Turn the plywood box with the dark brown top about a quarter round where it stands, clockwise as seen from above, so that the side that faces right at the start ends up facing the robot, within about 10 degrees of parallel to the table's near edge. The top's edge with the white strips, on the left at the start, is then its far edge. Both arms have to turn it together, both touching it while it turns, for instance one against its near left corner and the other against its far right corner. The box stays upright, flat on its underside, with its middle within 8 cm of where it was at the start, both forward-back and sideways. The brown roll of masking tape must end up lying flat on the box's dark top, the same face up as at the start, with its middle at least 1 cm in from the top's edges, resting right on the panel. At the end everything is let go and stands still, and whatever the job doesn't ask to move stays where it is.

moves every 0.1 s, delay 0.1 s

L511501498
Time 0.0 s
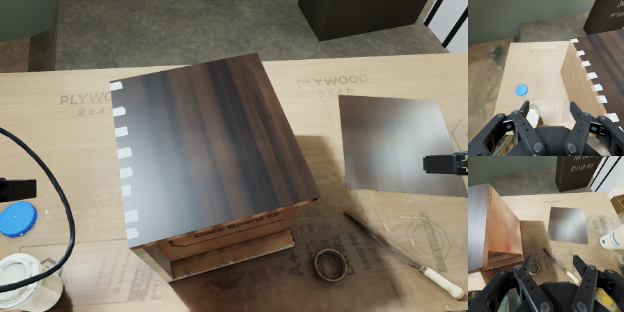C559 R594624319497587549600501505087 L411622305494587549600504506088

L537504491499499498500
L566508481499499497500
L579512471499498496500
L572512467500499497500
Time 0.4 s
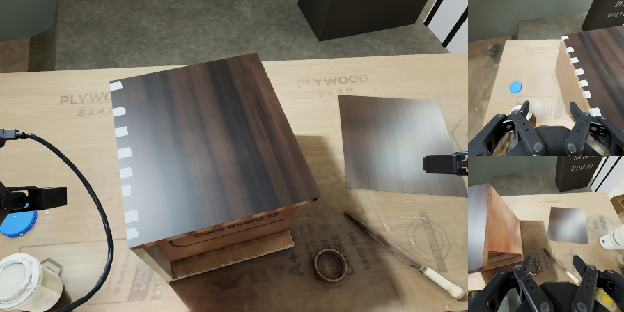C559 R594624319497587549600501505087 L430625299496588548600501507088

L548508473
L522504486
L505501496
hold
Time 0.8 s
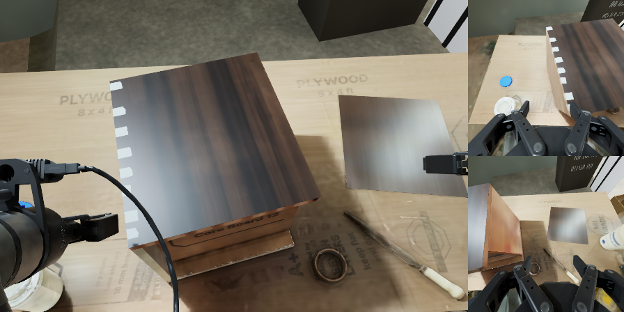C559 R594624319497587549600501505087 L442627293497588548600499508088

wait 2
L504500499
L514502497500499500500
L527505494500499499500
L539508490501499498500
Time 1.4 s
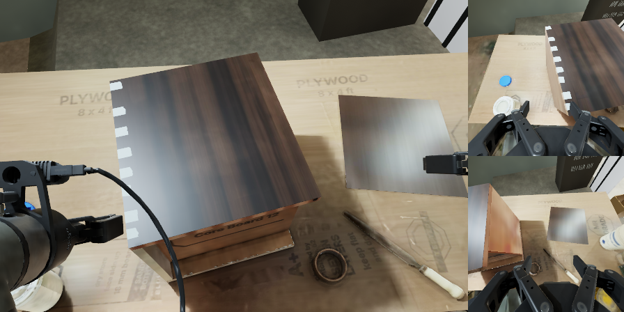C559 R594624319497587549600501505087 L445627292497588548600499508088

L545509486502499498500
L548508482503498497500
L546507480503498497500
L541506481503499496500
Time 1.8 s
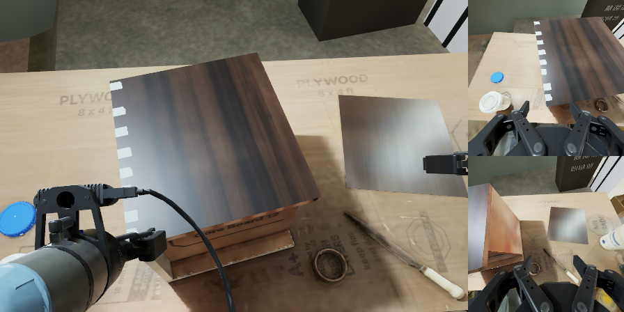C559 R594624319497587549600501505087 L464630286499586551599495511088

L533504483503499497500
L521503489503499498500
L509502495
L502501499
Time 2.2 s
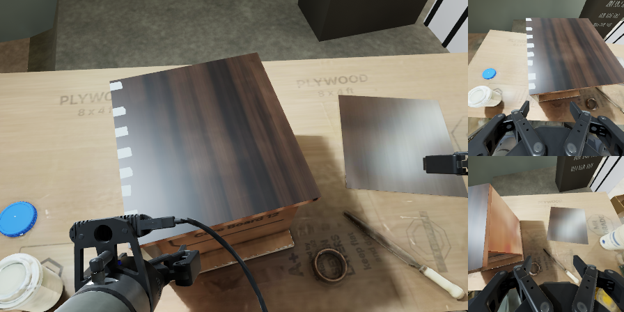C559 R594624319497587549600501505087 L473632281500584554599492511088

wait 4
R498498502
R493493509499500500500
R486485519498499501500
R478478530497498502500
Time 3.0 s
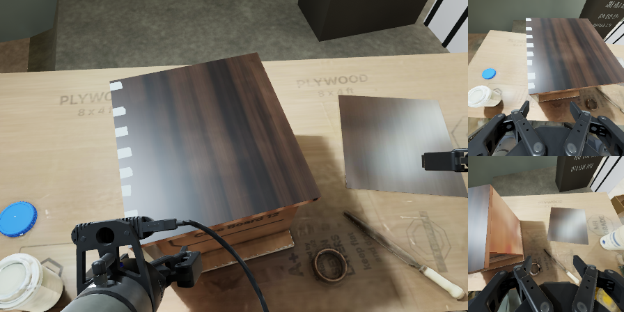C559 R592621321496588548600501505087 L473632281500584554599492511088

R470474539497497502500
R462472548496497502500
R455472556495497503500
R448475564494497503500
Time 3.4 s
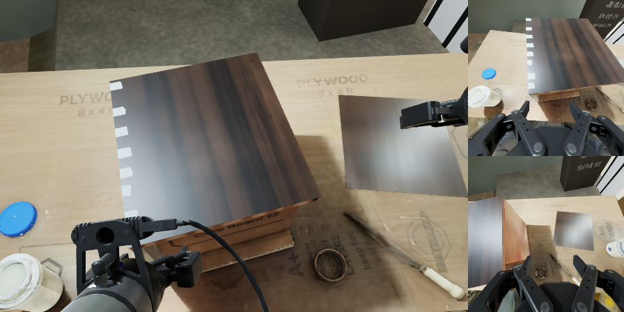C559 R579611338492590543600505509087 L473632281500584554599492511088

R442480569494497503500
R436487573493497503500
R432495575493497503500
R429504575493497503500
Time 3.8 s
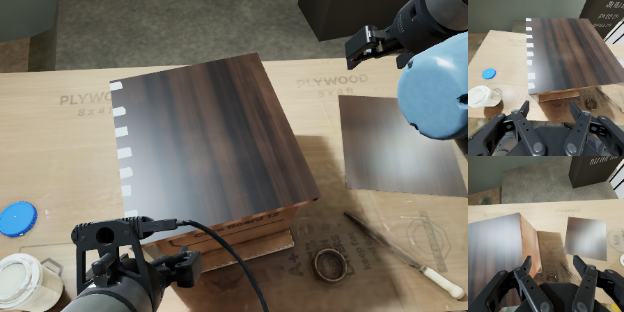C559 R560605361487592537599509511087 L473632281500584554599492511088

R427514572493497503500
R428522568493497503500
R430530562493497502500
R434535555493497502500
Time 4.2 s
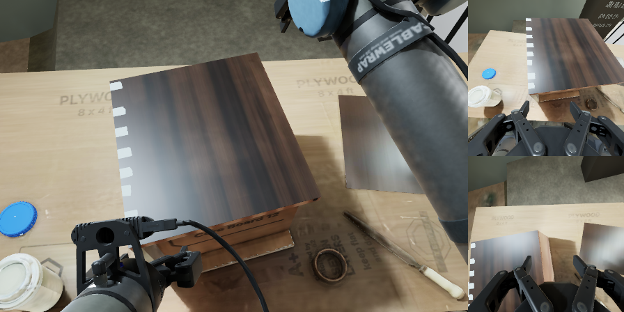C559 R530612389482595527598514515087 L473632281500584554599492511088

R438538548493498502500
R445539540494498502500
R453537532495498501500
R462533524496498501500
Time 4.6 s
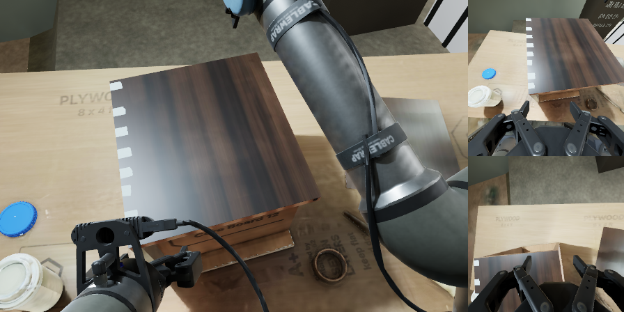C559 R509625405479596519597518516087 L473632281500584554599492511088

R472526517497499501500
R483517510
R492508504
R497502501
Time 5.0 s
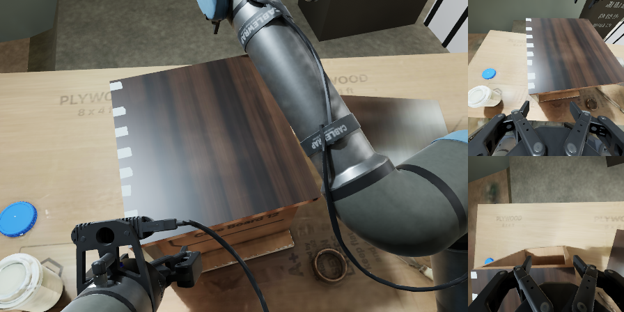C559 R502632409478596516597519516087 L473632281500584554599492511088

hold
hold
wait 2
R500507500498500499460 L500506501500500500460
R500513500497500499460 L499512501500500500460
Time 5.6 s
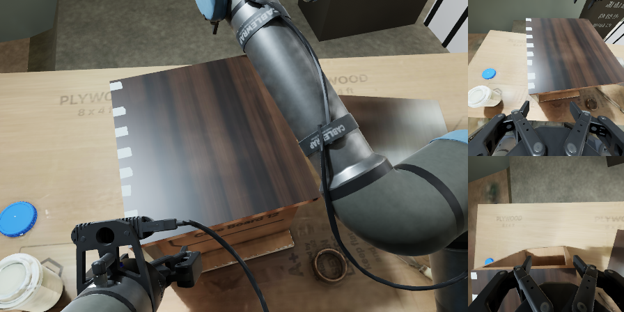C559 R501632409479596516597519516087 L473632281500584554599492511087

R500517500496500498460 L499517502500500500460
R500517500496500498460 L499517502500501500460
R501517500496500498460 L500517502500501500460
R500516500496500498460 L499517501500500500460
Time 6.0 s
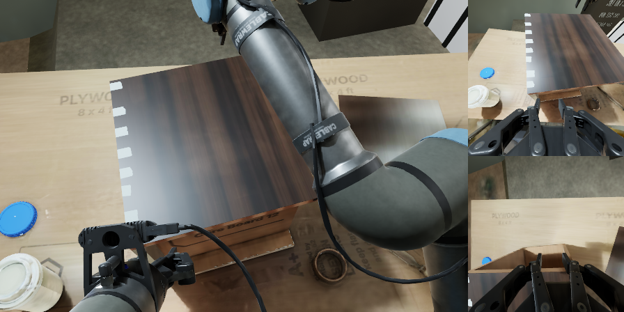C559 R501638409481597511597517515041 L473637282501584554599492511036

R501516500496500498465 L499517501500500500473
R500513500497500499481 L499512501500500500489
R501512498496500499492 L500511503
R502513496494500498500 L499512505
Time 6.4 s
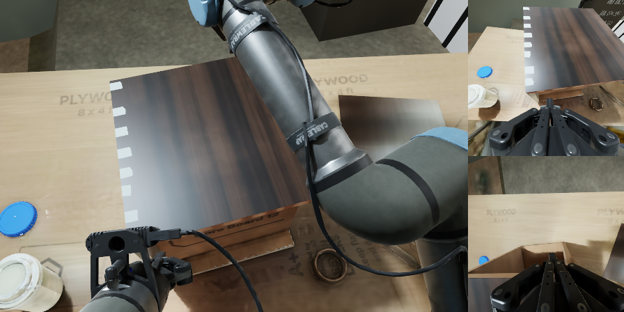C559 R501644409483598506598516515000 L473642282501584554599492511001

R503515495492500497500 L499516506
R502512496494500497500 L498513505
R502508495497500498500 L499509505
R502505494 L498506507
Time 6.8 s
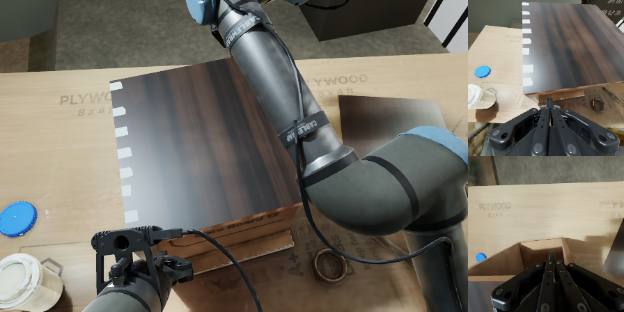C559 R502648407486599499598514514000 L472647284501584554599492511001

R502502492 L498504507
R502497493 L498503507
R502496493 L498501506
R502496494 L498501506
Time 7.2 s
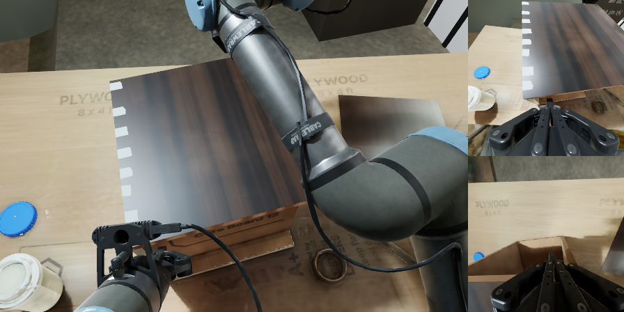C559 R503649405487599498598513513000 L471648286501584554599492511001

R503496495500501501500 L497500504
R505497495499502502500 L497500502499501500500
R506497494498502502500 L497500500499502501500
R507497494498502502500 L497500499
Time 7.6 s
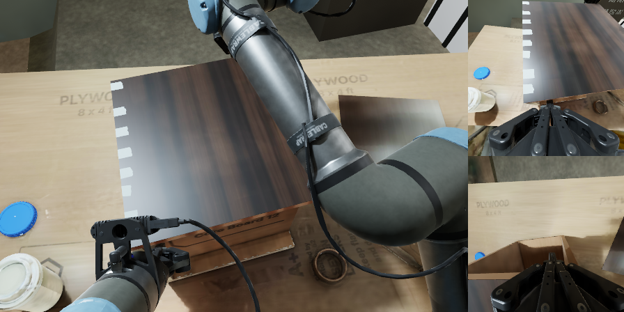C559 R504649403485599498598515512000 L470648287501585553599493510001

R500500500500500500500 L500500500500500500500
R500500500 L500500500500500500500
R492500506
R495501504
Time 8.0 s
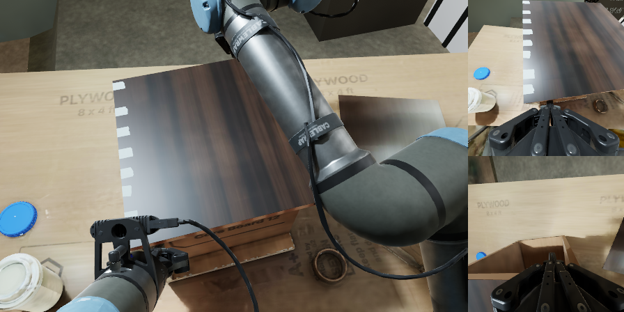C559 R503649404485599498598515512000 L470648287501585553599493509001

R497501502
hold
hold
hold
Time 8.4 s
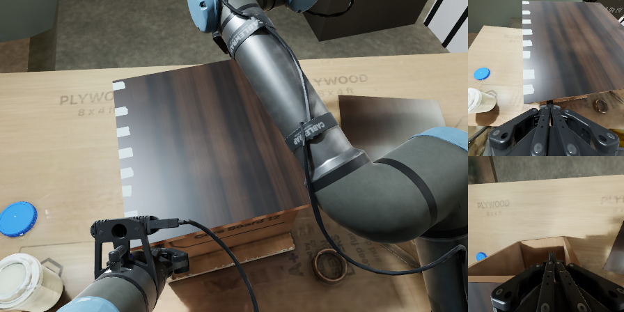C559 R503650404485599498598515512000 L470648287501585553599493509001

hold
R500498499 L501500501500499500500
R500496498501499499500 L502500501501498499500
R502496497500500500500 L501500501
R504497496 L499501500500501500500
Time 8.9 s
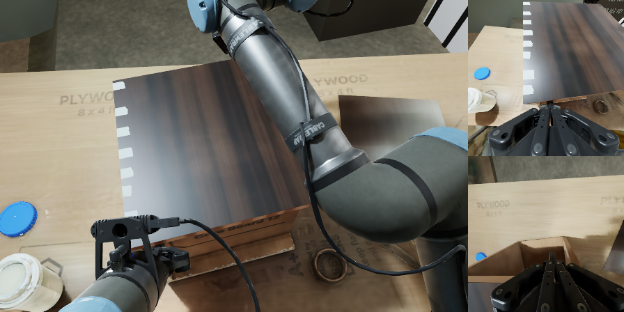C559 R503649404486599498598515512000 L471648288501585553599493510001

R506498495498502501500 L497501499
R506497496498502501500 L497501499499502502500
R506497496498502502500 L497500499
R506497497499502502500 L497501499500502501500
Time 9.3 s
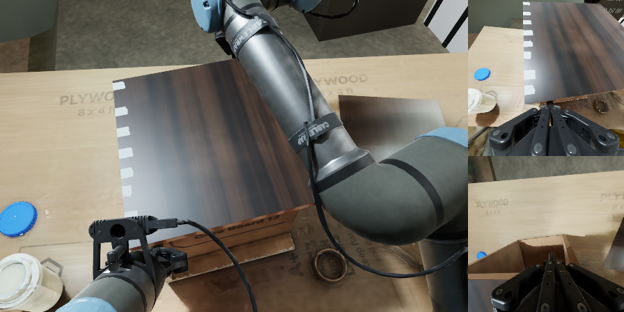C559 R504649403485599496598516510000 L470648287501585553599494509001

R506498496498502502500 L497500500500502501500
R507498495498502501500 L496500500
R507498494497502501500 L497500500499502501500
R507498494498502501500 L496500500
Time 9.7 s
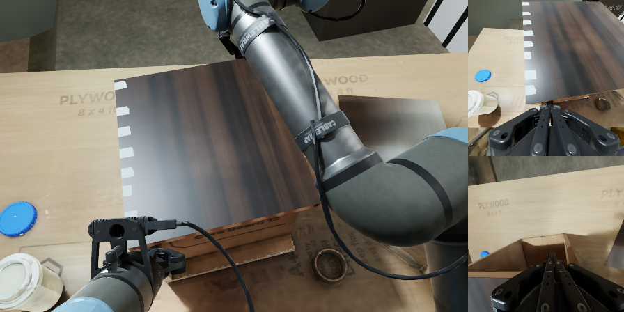C559 R506649402482598495598518508000 L469648287501585553600495507001

R506498495497502501500 L497500500500502501500
R506499495498502501500 L496500500500502501500
R500500500500500500500 L500500500500500500500
R500500500 L500500500500500500500
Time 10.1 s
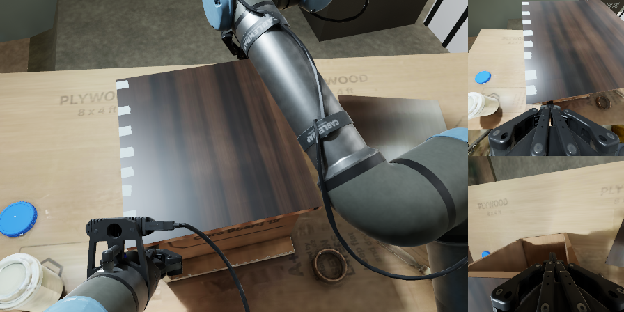C559 R508649401481598493598519505000 L467648287502585552600496504001

R493499506
R496502503
R496502502
hold
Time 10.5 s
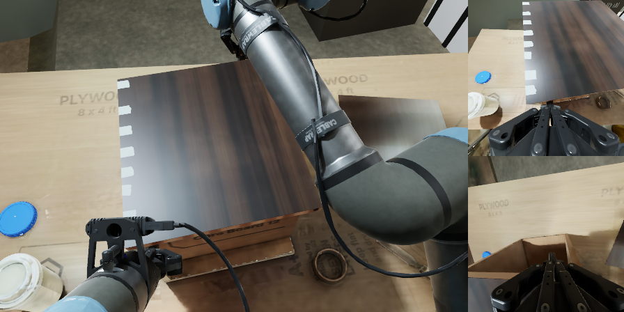C559 R506649402481598494598519506000 L468648287502585552600496504001

hold
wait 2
R501500498 L501500500500499499500
R502499496500499499500 L502501500500498499500
R503498495499500499500
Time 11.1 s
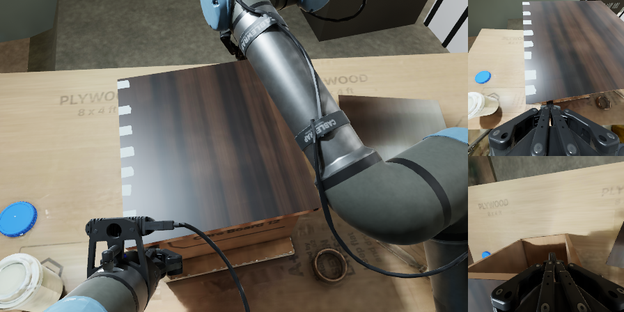C559 R506650402482598493598519506000 L468648287502585552600495505001

R504496496 L500501500
R504496497499502501500 L498500500500501501500
R505497497 L497501500499502501500
R505496497499502502500 L497501500
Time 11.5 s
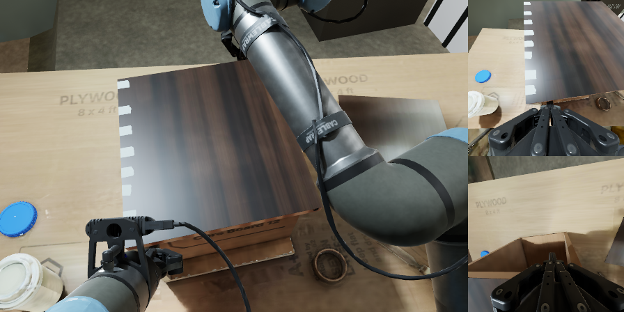C559 R507650400482598492598518505000 L468648287501585552600495505001

R505497497 L497500500500502501500
R506497496498502501500 L498499500
R506497496498502500500 L498499500
R507497495497502501500 L497499501500501501500
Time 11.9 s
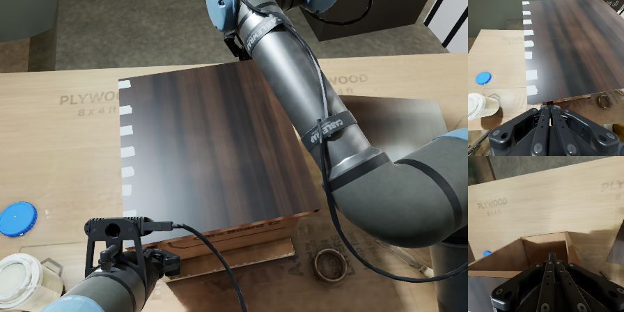C559 R509650400480598491598520503000 L467648287502585552600496503001

R506497496 L497499501
R506497496498502501500 L497499501500502501500
R506497496 L497498501
R506497495498502501500 L497498501500502501500
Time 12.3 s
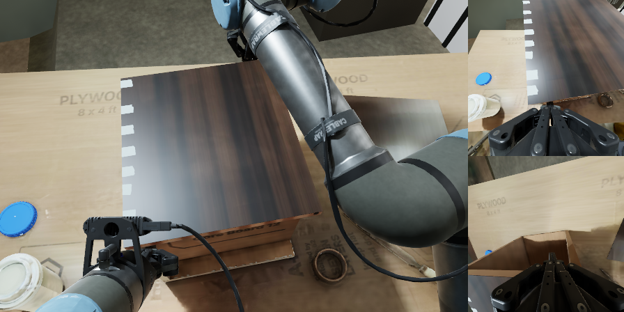C559 R510650399479597489598521501000 L466648287502586552600497501001

R506497495498502501500 L497498501
R506497495498502501500 L497498501500502501500
R500500500500500500500 L500500500500500500500
R500500500
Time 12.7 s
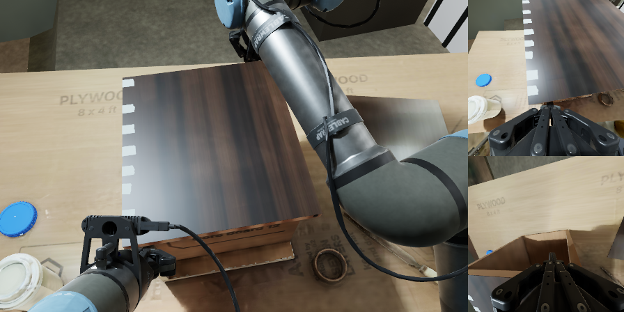C559 R511650398478597488598522498000 L465648287502586551600498499001

R497499503
hold
hold
hold
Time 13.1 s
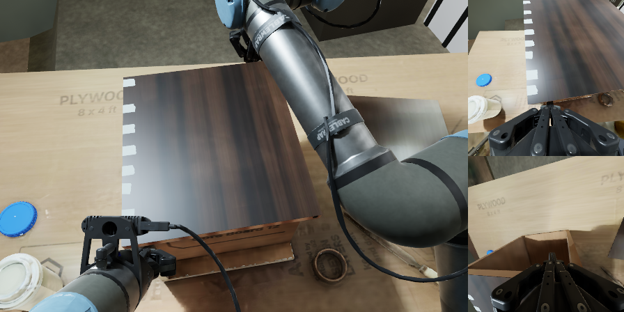C559 R511650399478597488598522499000 L465648287502586551600498500001

R501498499501499499500 L501499500
R502496498502498499500 L502499500500499499500
R503496497501499499500 L501498500
R504495497500501501500 L499499501
R504496497 L498499501500501501500
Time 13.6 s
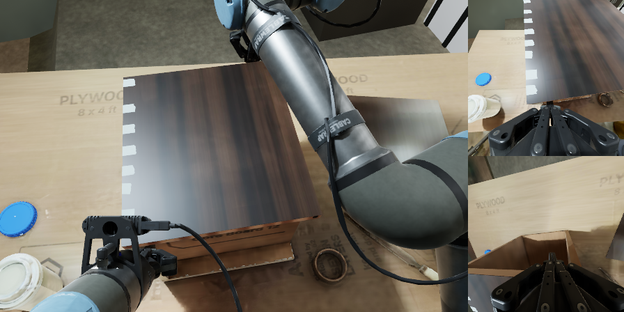C559 R511649398480597489598521501000 L466648287502586551600497500001

R505496497499502501500 L497499501
R506496496 L496499501500502501500
R506497496498502501500 L496498501
R506497496 L497498501501502501500
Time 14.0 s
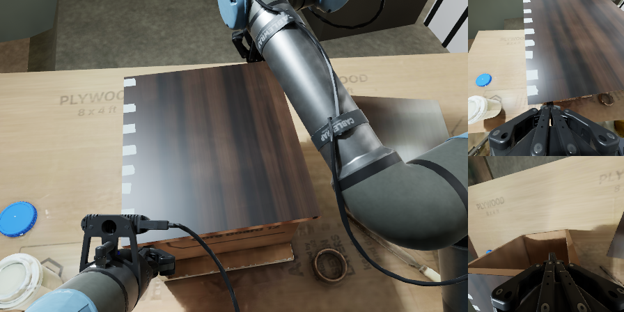C559 R512649398478597488598522499000 L465649287503586551600498499001

R505497496498502501500 L497498502
R506497496498502500500 L497498502501502501500
R506497496497502500500 L496498502
R505497496498502501500 L497498502500502501500
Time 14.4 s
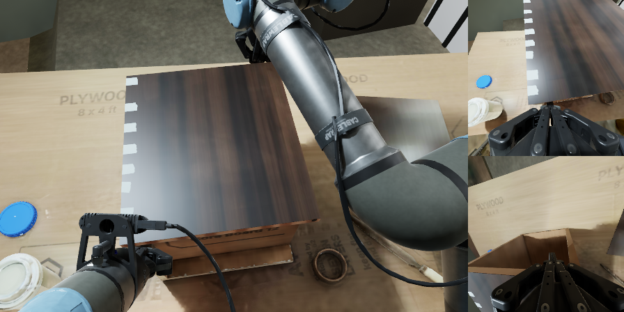C559 R514649397478596486597522496000 L464649288503586551600499497001

R504498497498502501500 L496498502
R505500497498502501500 L496498503500502501500
R506500496497502500500 L496498503
R506501497498502500500 L496497503501502501500
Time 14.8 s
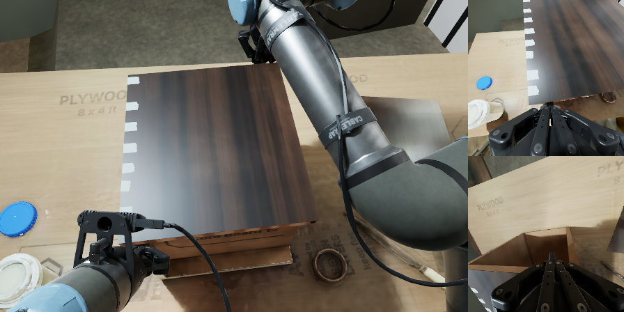C559 R515648396476596485597523494000 L463649288503587550600500494001

R500500500500500500500 L500500500500500500500
R500500500 L500500500
R494500502 L505500497
R496499500 L503500498
